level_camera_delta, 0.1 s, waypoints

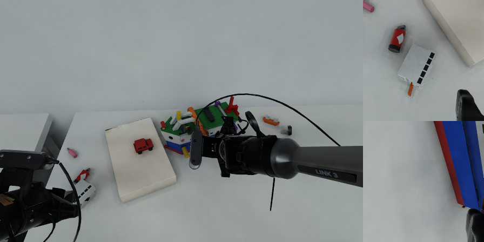R 98 492 375, 2 74 67, 8 -67 74, 11. L -236 409 191, 8 79 60, 99 0 -13, 18. Camera 585, -2 73 68, 100 3 0

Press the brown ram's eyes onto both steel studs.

R498512508506481485489 L500500500500499500501
